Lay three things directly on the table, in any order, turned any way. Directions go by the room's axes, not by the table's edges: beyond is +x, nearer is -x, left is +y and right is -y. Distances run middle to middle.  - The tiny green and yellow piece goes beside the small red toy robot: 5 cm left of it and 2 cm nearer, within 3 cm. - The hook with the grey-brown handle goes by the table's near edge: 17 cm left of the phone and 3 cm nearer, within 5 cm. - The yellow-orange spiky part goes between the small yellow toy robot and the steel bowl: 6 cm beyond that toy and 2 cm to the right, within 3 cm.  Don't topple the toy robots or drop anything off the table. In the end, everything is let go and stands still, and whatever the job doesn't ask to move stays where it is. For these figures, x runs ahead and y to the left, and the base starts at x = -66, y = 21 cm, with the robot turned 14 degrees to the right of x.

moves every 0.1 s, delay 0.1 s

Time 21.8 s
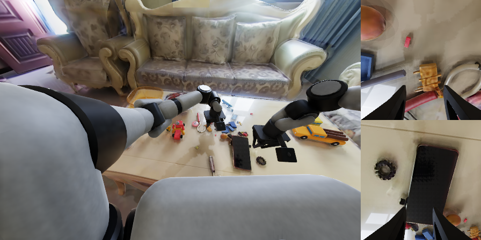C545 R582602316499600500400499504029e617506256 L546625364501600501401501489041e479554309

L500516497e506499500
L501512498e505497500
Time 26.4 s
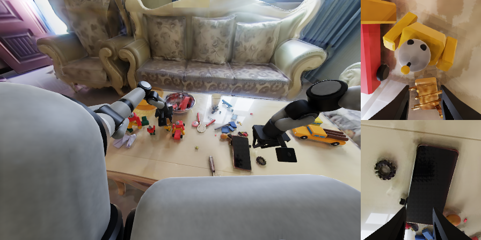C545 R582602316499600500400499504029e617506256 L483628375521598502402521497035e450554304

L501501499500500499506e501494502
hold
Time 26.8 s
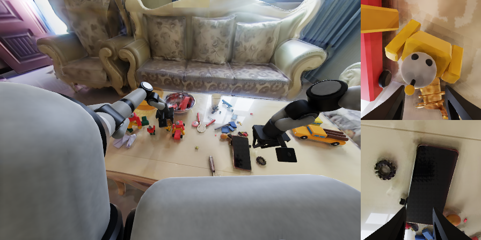C545 R582602316499600500400499504029e617506256 L484630374522598501402522498044e451553304

hold
hold
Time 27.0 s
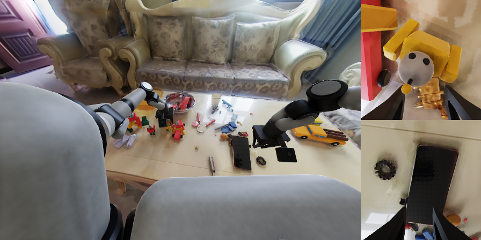C545 R582602316499600500400499504029e617506256 L484630374522598501402522498044e451553304

hold
hold
L499490500
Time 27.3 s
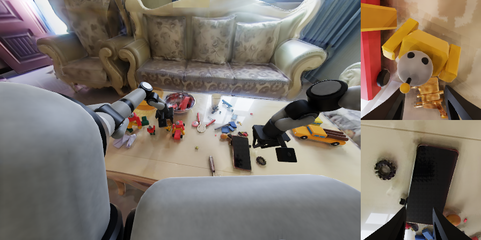C545 R582602316499600500400499504029e617506256 L484630374522598501402522498044e450553304

L498481500
L503466496500494502500
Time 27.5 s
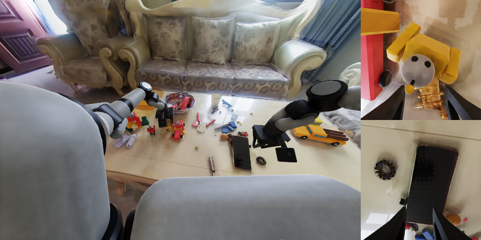C545 R582602316499600500400499504029e617506256 L484628373522597500403522497044e449551304

L509456492499488502500
L513451484499483503500
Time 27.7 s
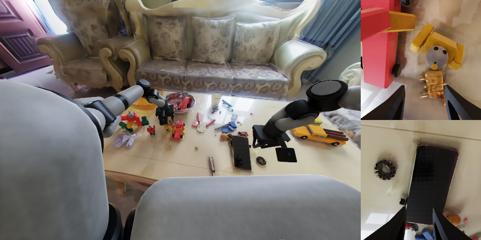C545 R582602316499600500400499504029e617506256 L487622371522598500403522491044e445546302

L511451483500479505500
L518456474498478504495
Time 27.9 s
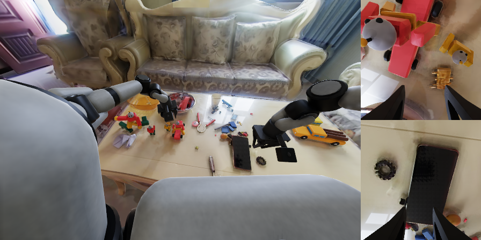C545 R582602316499600500400499504029e617506256 L490612368519598502404519478044e439538298

L520461473498477504495
L525471469498476504490
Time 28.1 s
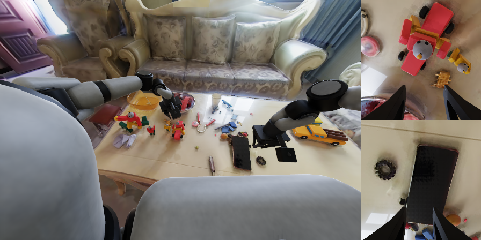C545 R582602316499600500400499504029e617506256 L495604363516599504409516462040e434531294

L528478467498475504491
L532492463497475504495
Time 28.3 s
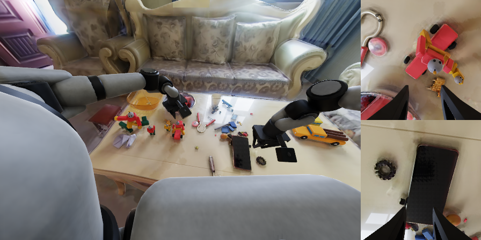C545 R582602316499600500400499504029e617506256 L500599357513599505418513445033e432526292

L534500463497476504500
L534514463497477503500
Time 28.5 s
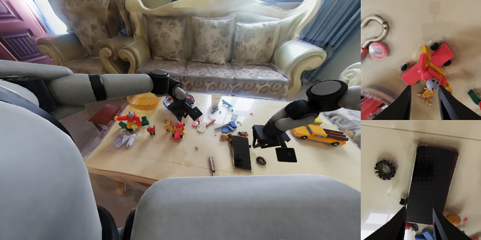C545 R582602316499600500400499504029e617506256 L505598350508600505430509429030e433524291

L537522463497479502500e523522519
L533531468497480502500
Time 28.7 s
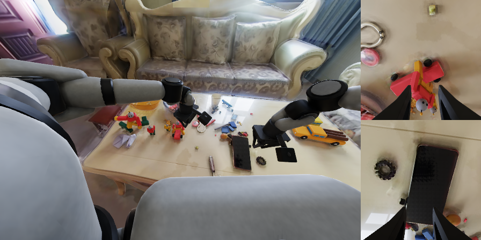C545 R582602316499600500400499504029e617506256 L511601343504600504444506417030e437526294

L532538470497481502500
L526538476498486501500
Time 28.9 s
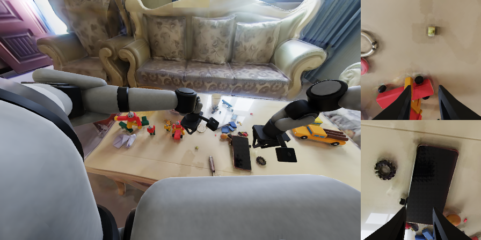C545 R582602316499600500400499504029e617506256 L516608337502600502458503409030e442531298

L522534483499489500500
L515526489499493500500
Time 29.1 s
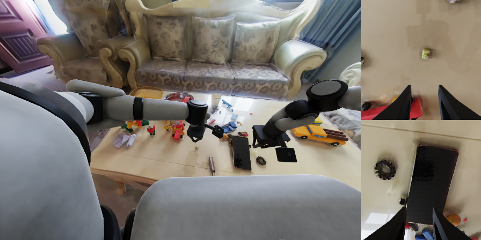C545 R582602316499600500400499504029e617506256 L521615333501600501467501406030e447538301

L510522492499495500500
L508510496
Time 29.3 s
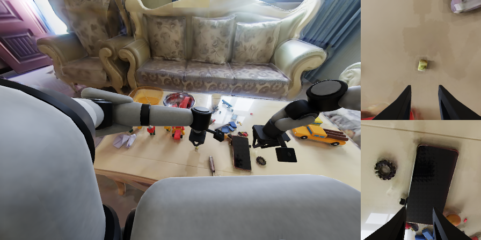C545 R582602316499600500400499504029e617506256 L522620331500600500472500404030e449543302

L505503498
L504500500
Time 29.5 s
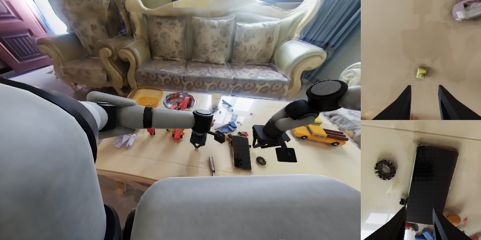C545 R582602316499600500400499504029e617506256 L523622331500600500474500404030e450545303

L504500500
L503500500
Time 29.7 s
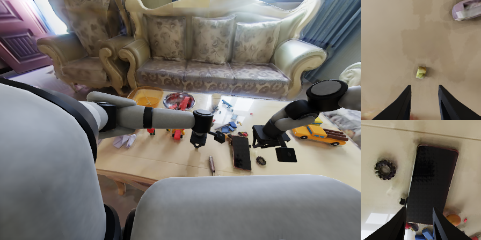C545 R582602316499600500400499504029e617506256 L523622330500600500473500404030e450545303

L502500500
hold
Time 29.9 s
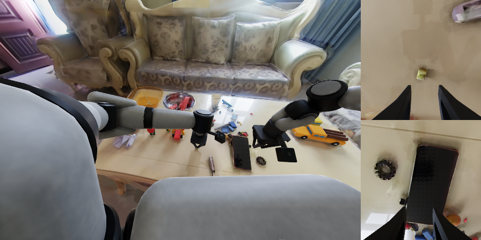C545 R582602316499600500400499504029e617506256 L523622330500600500473500404030e451545303

hold
L501504501500505500500
L500508502500510500500
L499510501499515500500
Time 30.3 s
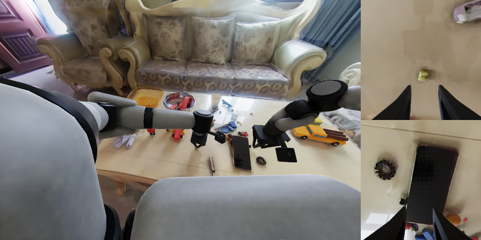C545 R582602316499600500400499504029e617506256 L524623331501600500469500405030e450545303

L498508502499516500500
L495510504500511501500
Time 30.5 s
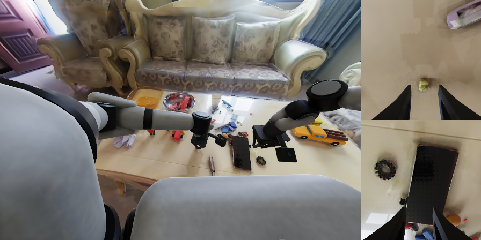C545 R582602316499600500400499504029e617506256 L525625331502600500459501409030e450545302

L495514502500506502500
L497514499500503501500
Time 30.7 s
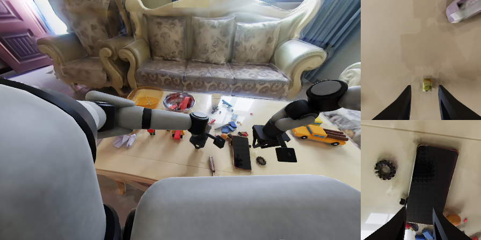C545 R582602316499600500400499504029e617506256 L524627332501600500453501412030e450544302

L498511499
L501506498500501500470
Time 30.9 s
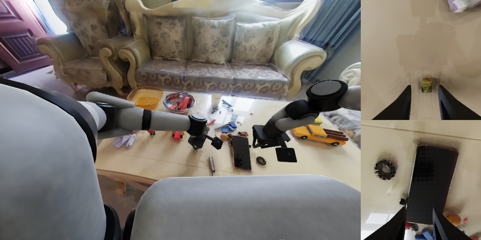C545 R582602316499600500400499504029e617506256 L523630332500600500453500412030e450545302

L501503498499501500470
L501500499500501500484
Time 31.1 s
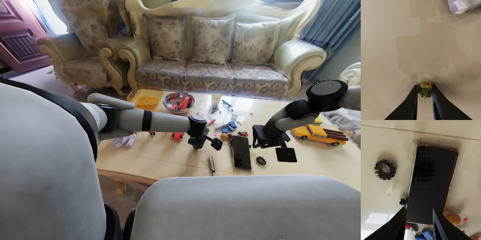C545 R582602316499600500400499504029e617506256 L523631332500600500452500412013e450545302

L500500499500501500491
L500500499499500500491
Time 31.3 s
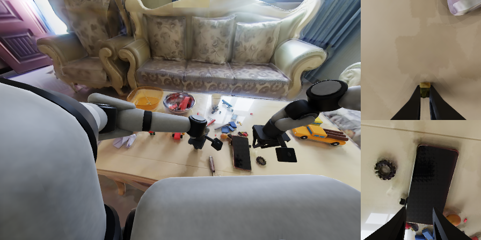C545 R582602316499600500400499504029e617506256 L523631332500600500452500412009e450545302

L500500499499500500491
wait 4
L500491500
L500481500
L488467501501502499491
L475458506503502499491
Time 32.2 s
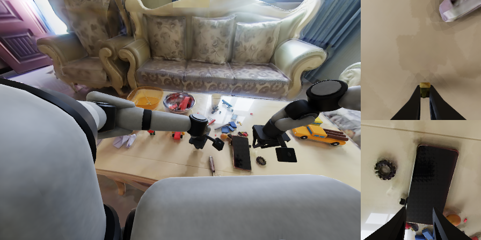C545 R582602316499600500400499504029e617506256 L524627331501600500450500413009e448543302

L453462510504502499491
L443467510503503498491
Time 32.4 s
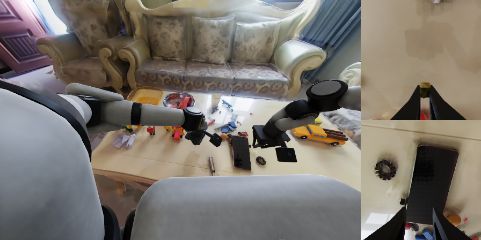C545 R582602316499600500400499504029e617506256 L518619331502600502448503415009e442536298

L433476510504503498491
L432480512505503498491
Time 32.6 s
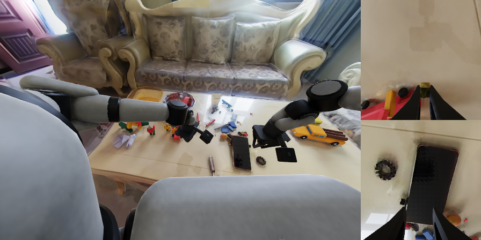C545 R582602316499600500400499504029e617506256 L507613332504600503445505417009e433529291

L432488510505504498491
L432491512505505497491
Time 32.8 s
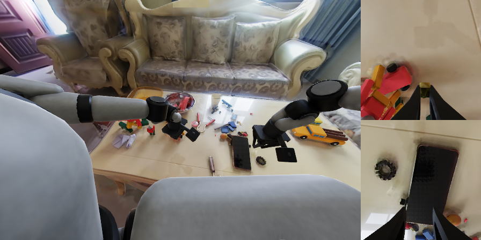C545 R582602316499600500400499504029e617506256 L494610333506600505442508419009e426523281

L431499510505505497491
L429504512505503498491
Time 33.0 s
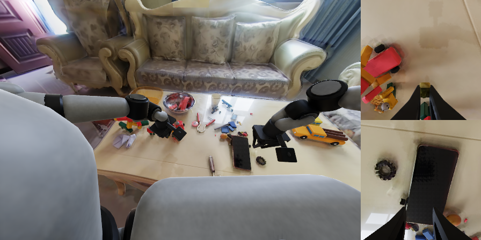C545 R582602316499600500400499504029e617506256 L483609335510599508438513423009e421519273

L433512509504503499491
L438518507504503498491
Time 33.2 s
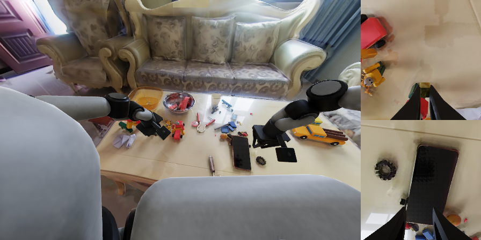C545 R582602316499600500400499504029e617506256 L469610337512599512435517425009e419516266

L451523505503503498491e492510492
L460526504e494515499
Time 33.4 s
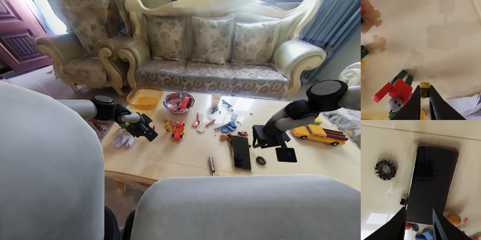C545 R582602316499600500400499504029e617506256 L457613339514598514434520428009e417517264

L478526500500501499491
L490524498
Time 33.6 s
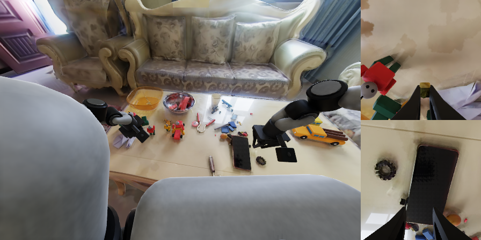C545 R582602316499600500400499504029e617506256 L449618340514598516434521428009e416519263

L500513500
L502504501
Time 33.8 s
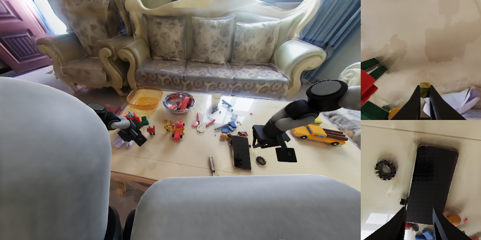C545 R582602316499600500400499504029e617506256 L448622339514598515433521428009e416521264

L501499502
L500499502
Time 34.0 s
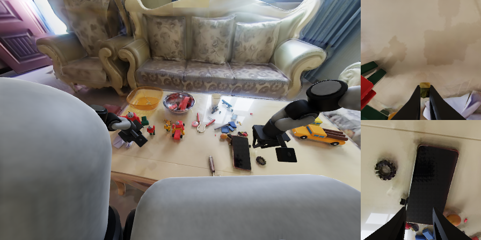C545 R582602316499600500400499504029e617506256 L448623339515598515433521429009e416522265

L501499502
L501499502
L501499502
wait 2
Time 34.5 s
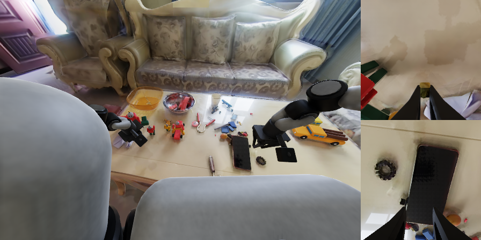C545 R582602316499600500400499504029e617506256 L448622339515598515433521429009e416522265

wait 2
L503506503
L506512506
L505516504
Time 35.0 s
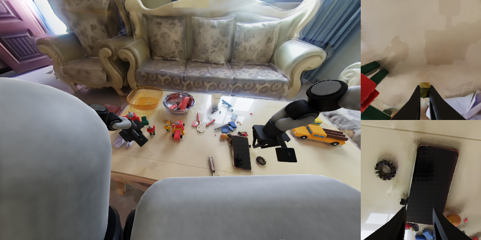C545 R582602316499600500400499504029e617506256 L449623340515598515433521429009e416523266

L503516502
L499513502
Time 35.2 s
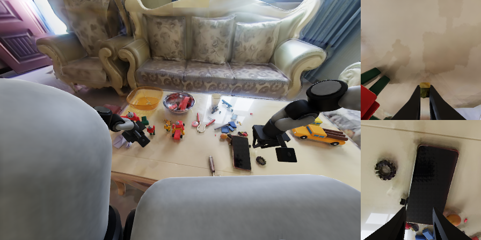C545 R582602316499600500400499504029e617506256 L450627341515598515432521430009e416525267

L499510502
L499506501500499500514
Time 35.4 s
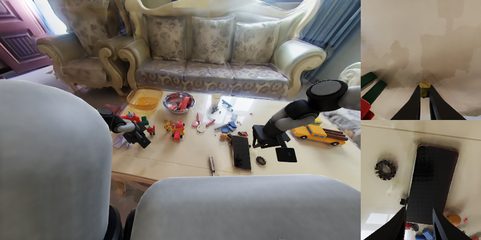C545 R582602316499600500400499504029e617506256 L451629341515598515432521429009e417526268

L499503501500499500509
L498501501500499500507
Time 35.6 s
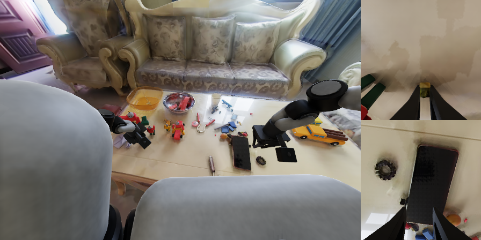C545 R582602316499600500400499504029e617506256 L451630341516598515432521429014e417527269

L498500501
hold
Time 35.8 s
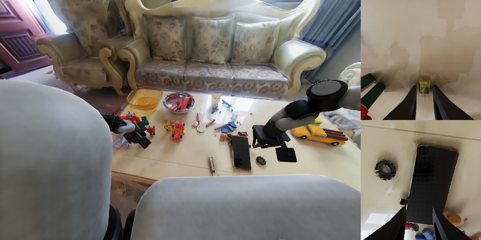C545 R582602316499600500400499504029e617506256 L451630341516598515433521429018e417527269

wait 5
L498491498
L498481498
L500466489
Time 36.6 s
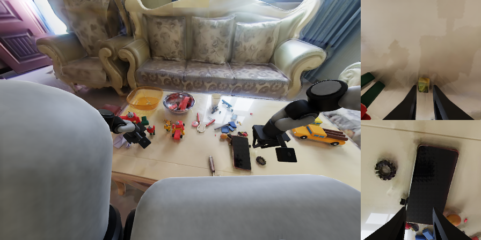C545 R582602316499600500400499504029e617506256 L450629341515598515433521429018e417526268

L502454483
L503455476
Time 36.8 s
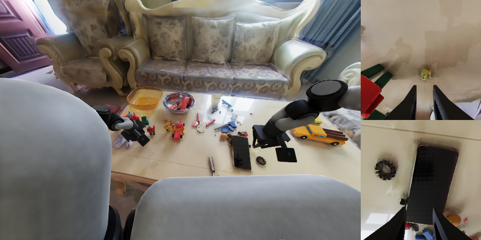C545 R582602316499600500400499504029e617506256 L451621340516598516433522429018e416521265

L502461474
L503473476
